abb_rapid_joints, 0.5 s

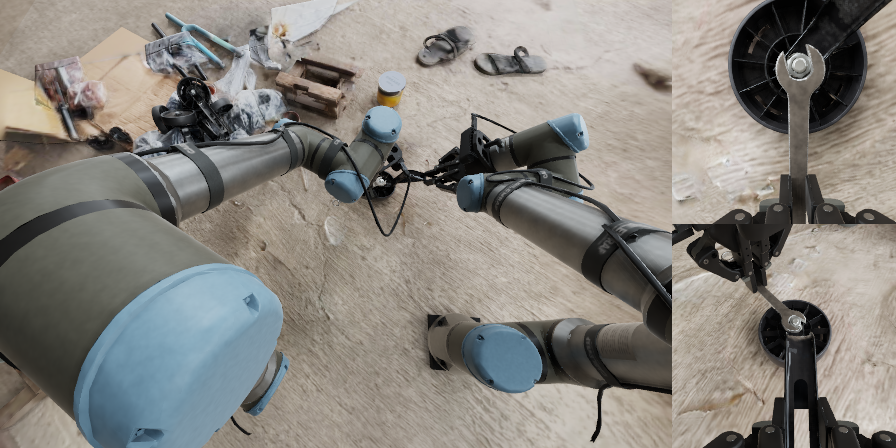R joints -84 -97 -132 -31 127 -72, 440 -231 118, 9 63 -77, 99 -15 0, 25. L joints -118 -108 -111 -53 96 31, 415 -30 61, 1 8 -100, -85 -52 -5, 13. Camera 76 -2 770, 31 5 -95, 6 -100 -3
T_ROB_R: MoveAbsJ [-83.7,-96.6,-132.0,-31.1,127.3,-72.1], vmax, fine, tool0;
T_ROB_R: g_MoveTo 25.0;
T_ROB_L: MoveAbsJ [-117.6,-108.4,-111.3,-52.6,95.5,30.8], vmax, fine, tool0;
T_ROB_L: g_MoveTo 12.7;

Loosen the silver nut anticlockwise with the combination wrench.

T_ROB_R: g_MoveTo 0.0;
T_ROB_L: MoveAbsJ [-118.9,-108.1,-111.8,-52.5,95.5,20.4], vmax, fine, tool0;
T_ROB_L: g_MoveTo 0.5;
